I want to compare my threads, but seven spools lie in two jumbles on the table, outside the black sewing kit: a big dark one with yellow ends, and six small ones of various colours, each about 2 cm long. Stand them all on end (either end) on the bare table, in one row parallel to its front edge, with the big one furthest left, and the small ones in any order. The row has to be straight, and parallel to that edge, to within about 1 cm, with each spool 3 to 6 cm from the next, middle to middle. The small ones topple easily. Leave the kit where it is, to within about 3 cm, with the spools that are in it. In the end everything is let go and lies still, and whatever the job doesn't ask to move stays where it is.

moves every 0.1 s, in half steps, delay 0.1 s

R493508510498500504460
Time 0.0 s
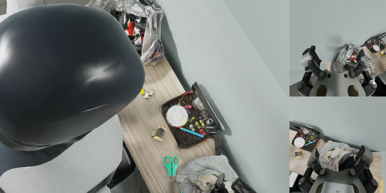C575 R573749246558558557571498430121e463738197 L479715416594531510511499401121e397734346

R487516518497502507460
R478524534482496511460
R472530542468488512460
R474524547463472503460
R476522542465462499474e562484443
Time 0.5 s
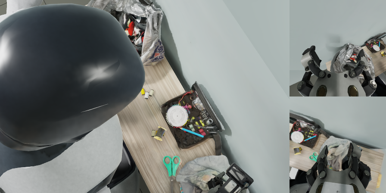C575 R568755252550571549575493434058e466738196 L479715416594531510511499401121e397734346

R477522536466458493489e562474434
R475526530466456488500
R472526531467454485500
R474524532468454483500
R471522533472452480500e542470458
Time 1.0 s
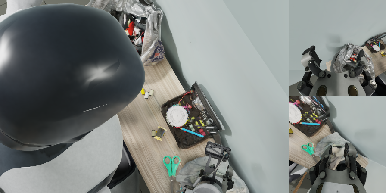C575 R562761260540581543591471471040e479734184 L479715416594531510511499401121e397734346

R471520533475450477500e540464452
R467522529476446476500
R464524530479444475500
R461524528482442476500
R459524527484442477500e566432447
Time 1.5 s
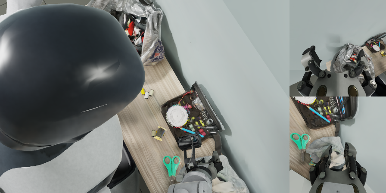C575 R555766269538581545584449520040e488726175 L479715416594531510511499401121e397734346

R460522524484440477500e581420449
R463522518482436476500
R465520519484434477500
R462520520484434477500
R462518520484436477500e567454503
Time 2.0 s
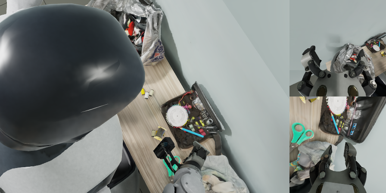C575 R544770277527580554547440565040e503712167 L479715416594531510511499401121e397734346

R464516521485436480500e563466512
R467512518483436479500
R469510519481438480500
R466508522481440480500
R468506527482442476500
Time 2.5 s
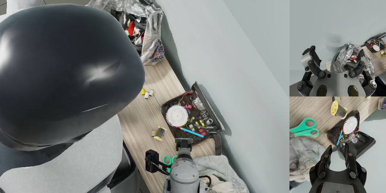C575 R533774282510585552492449585040e517706171 L479715416594531510511499401121e397734346

R464504525482442476500
R464504525482444476500e564492552
R465502523482444476500e579474563
R468502522480444476500
R470502521480444476500
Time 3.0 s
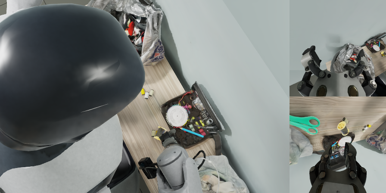C575 R524777286504591541446467577040e529705181 L479715416594531510511499401121e397734346

R473502520480442476500
R476504520484448477500
R477506520490452480500
R482510516494466489500
R488512512499480493500
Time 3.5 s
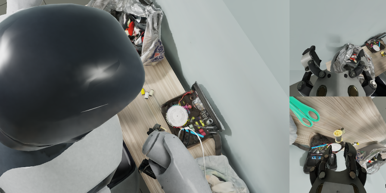C575 R515779290504596529413489548040e548691205 L479715416594531510511499401121e397734346

R495508506500492496500e510480527
Re506484516
R504498502
hold
hold
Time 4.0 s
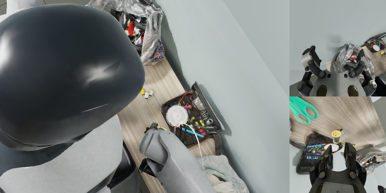C575 R513780291505596529409492540040e550688211 L479715416594531510511499401121e397734346

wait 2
R503508497
R504516495
R503532497502502501500
R502546496504502500500e503504517
R498548495e505498527
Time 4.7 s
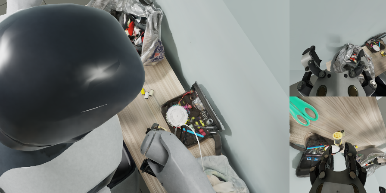C575 R514783291505595529409493540040e550689211 L479715416594531510511499401121e397734346

R498542495
R499526502
R496518500
R497512503e506486529
R497512501e508478535
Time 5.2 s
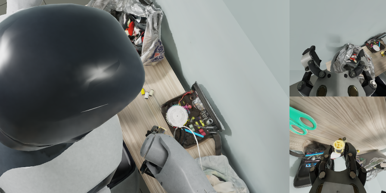C575 R514792290505595530409492541040e550690216 L479715416594531510511499401121e397734346

R502506501498498499482
R502502501500498500482
R499500502500500500488
R500500500500500500488
R499498502500500500488
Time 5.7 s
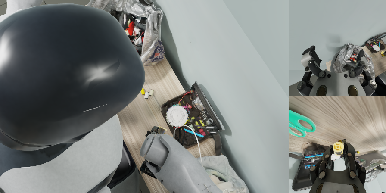C575 R514793290505595530409492541034e551687220 L479715416594531510511499401121e397734346

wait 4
R497486501
R497474503497500501490
R490466508487512514490e506468525
R484464515478522527490e505468531
R486466526482534534490
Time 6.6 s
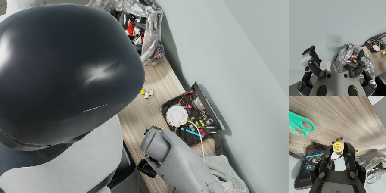C575 R511789290499598522412488547034e552684221 L479715416594531510511499401121e397734346

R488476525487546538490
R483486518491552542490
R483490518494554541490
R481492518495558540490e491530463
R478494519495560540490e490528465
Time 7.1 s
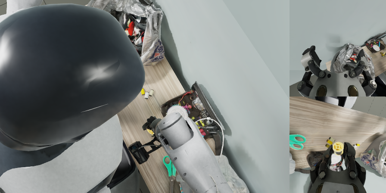C575 R506783296472594518447469579034e550689217 L479715416594531510511499401121e397734346

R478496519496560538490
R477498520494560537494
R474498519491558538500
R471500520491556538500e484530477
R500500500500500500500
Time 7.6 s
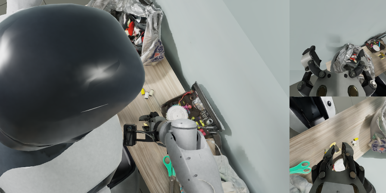C575 R499781302454582534506465594022e547698209 L479715416594531510511499401121e397734346

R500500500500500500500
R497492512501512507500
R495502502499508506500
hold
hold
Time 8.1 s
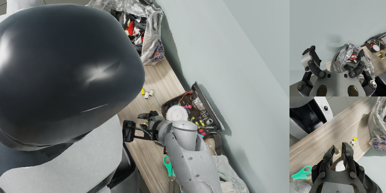C575 R498780303453581536512466593022e546698209 L479715416594531510511499401121e397734346

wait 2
R500498500493498497517
R502494501487494494517
R504488511483490475512
R510488516482488454500e522460590
R500484515485476447500e521444611
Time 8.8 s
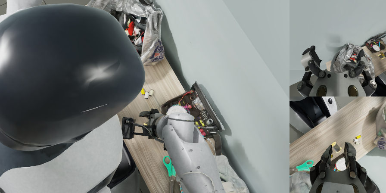C575 R500780303463590525506476597038e548697216 L479715416594531510511499401121e397734346

R506490505486466440500
R510500493491464439500
R509508485495464440500
R507514475492468450500e485452599
R507516475492472456500e478450600
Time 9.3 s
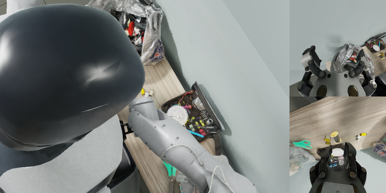C575 R504781302509599512472491596039e549688240 L479715416594531510511499401121e397734346

R514514480494476471500
R503514484492482488500
R504508491495492496500e494478523
Re493478519
R506498501
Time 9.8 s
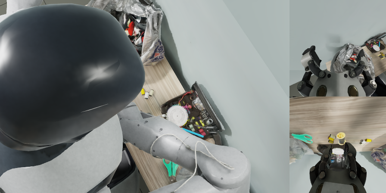C575 R505784298524597510458501591039e546681253 L479715416594531510511499401121e397734346

hold
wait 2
R504492502495502496500
R509482504493504492500
R511476514479510484500e457452579
R515474516465518475500e426440616
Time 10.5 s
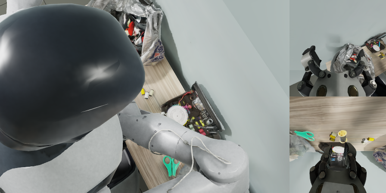C575 R506782297528596502462509592039e544678257 L479715416594531510511499401121e397734346

R512478526471538478500
R506488520481558484500
R503496517489568490500
R502498514494568495500
R499500511497570497500
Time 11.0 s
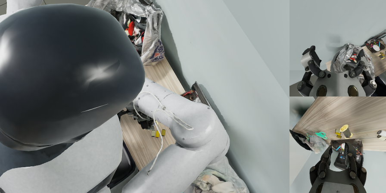C575 R508778299530589467508532594039e531671275 L479715416594531510511499401121e397734346

R498502508497570497500
R499504506498568499500
R499506506501568498500
R499506506503568497500e513502486
R497504505503566497500e517498483
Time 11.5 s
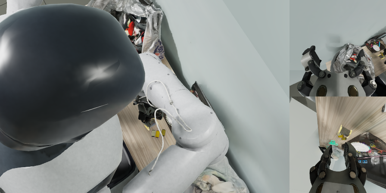C575 R507779300507589454562532571039e532674274 L479715416594531510511499401121e397734346

R502504505505566494500
R502506505506566492500
R498506504506564492500
R494506504504562491500
R496506505503562488500
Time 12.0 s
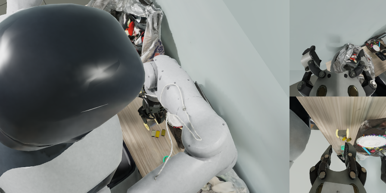C575 R506780301488591460592525530039e536674269 L479715416594531510511499401121e397734346

R494508504503562488500
R495508502501562489500
R495508502499562488500
R495508502497562488500
R493508501496560489500e519538463
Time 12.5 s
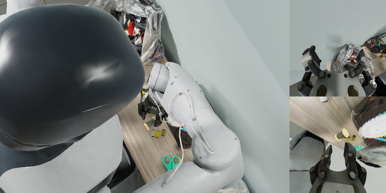C575 R506782303479593471595512470039e542677262 L479715416594531510511499401121e397734346

R493510501495560491500e519544460
R490510502494562493500
R496510500494556495500
R496512500495550497500
R501512498498534499500
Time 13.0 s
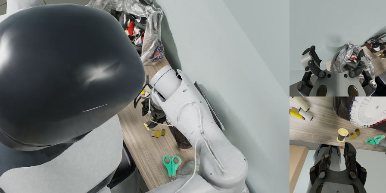C575 R504784303473594479566502425039e545685254 L479715416594531510511499401121e397734346

R512512497500518496500
R506506496499508497500e500488504
R503504495e498488508
hold
hold
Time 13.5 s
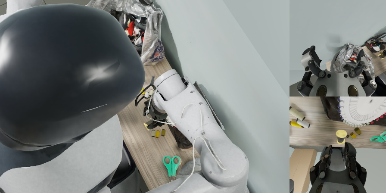C575 R505786303472594481556500417039e545682254 L479715416594531510511499401121e397734346

hold
R509506500
R517512497
R521530497
R517542497e489496524
R507538494e487490529
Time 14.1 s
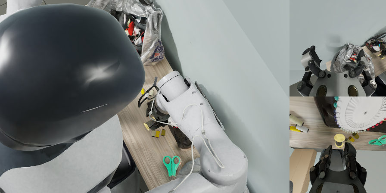C575 R507790302472594482556501417039e545683255 L479715416594531510511499401121e397734346

R509524495
R506514501
R502512501
R500508500500500500483e492488516
R500504500500500500483e493486515
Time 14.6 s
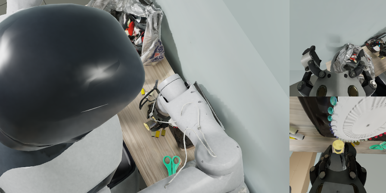C575 R508795302472594482556501417036e543682259 L479715416594531510511499401121e397734346

R506500501501498498488
R504500500500500500489
R504500500500500500489
R504502500
hold
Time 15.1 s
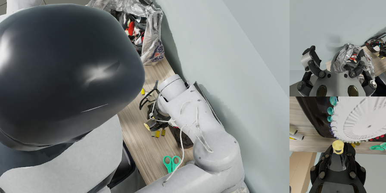C575 R508795302472594482557501418033e542680260 L479715416594531510511499401121e397734346

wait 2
R497486501
R495472502
R483466508514490489490
R474470512528480478490e504450495
R459476507537466477490e500450500
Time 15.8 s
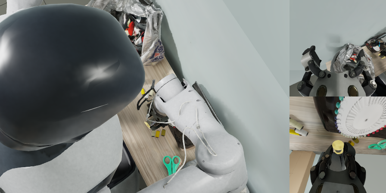C575 R507791303479597487560503420033e543677259 L479715416594531510511499401121e397734346

R467486505540456475490
R465492504543452478490
R464494506544452481490
R463496505543452483490e497492507
R461498504542452484490e493498510
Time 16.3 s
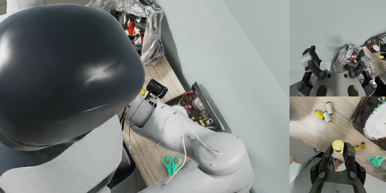C575 R500789308498597524587513453033e543671259 L479715416594531510511499401121e397734346

R463498505542452484490
R461498504542452486490
R458500505543454489490
R457502507544456490490
R457502507545458492490e496548505
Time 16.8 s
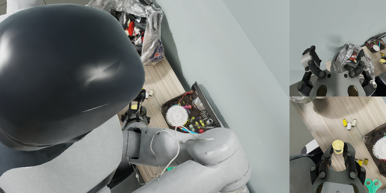C575 R492787313493579561599510499033e542674262 L479715416594531510511499401121e397734346

R459504507546460497490e495554502
R465506510546464501490
R465508513545464503490
R465512513541472506490
R467518513538480509490e487580485
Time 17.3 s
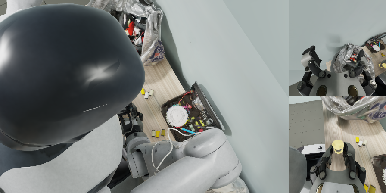C575 R483785317470550581594502533033e540685263 L479715416594531510511499401121e397734346

R474526508521490507490e490568484
R489532504507500503490
R494518504
R496506500
hold
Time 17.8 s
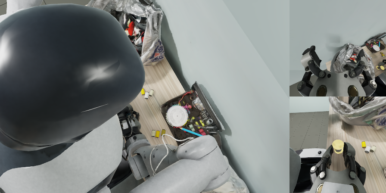C575 R478790320461534586591499542033e537698261 L479715416594531510511499401121e397734346

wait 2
R496504498
R497510497
R499510497
R501508498
R501504498500500500514
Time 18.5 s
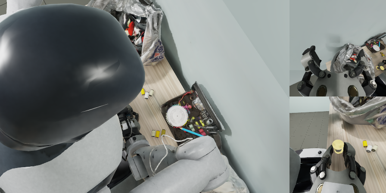C575 R477791319461533586591499542033e537700261 L479715416594531510511499401121e397734346

R501502498500500500511
R501502498499500502508
hold
hold
hold
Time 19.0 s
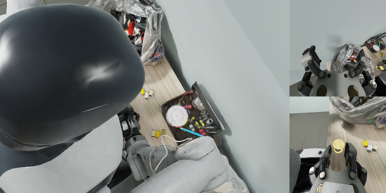C575 R477792319461533586591500542043e537699261 L479715416594531510511499401121e397734346

R508492488
R515484478
R530476474496476498500
R540470476494452499500
R547478493486434491500e500402538
R538486504481426484500e485414546
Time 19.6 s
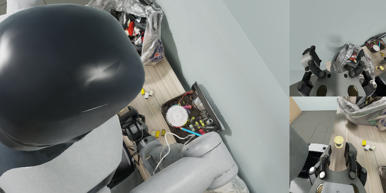C575 R481788314446534577583503556043e539691262 L479715416594531510511499401121e397734346

R533488513480426476477
R528490515480426471477
R524492515480428467485e461454546
R524494515481430465500e467472533
R522488524487434465500
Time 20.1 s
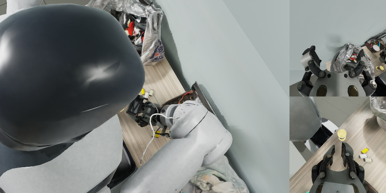C575 R487786312421559520531510594021e531674275 L479715416594531510511499401121e397734346

R520490524491434463500
R516490523496434461500e450486536
R517492521499434460500e480496515
R514490526506440463500
R510490527512442464500
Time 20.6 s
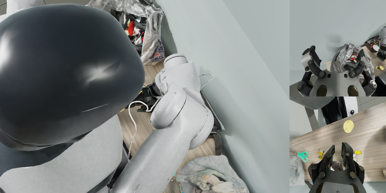C575 R495785315454584470473519594021e521670283 L479715416594531510511499401121e397734346

R510490522518440466500
R506490520521440468500
R509490518528444473500
R508490517534444478500
R515492516541446484500
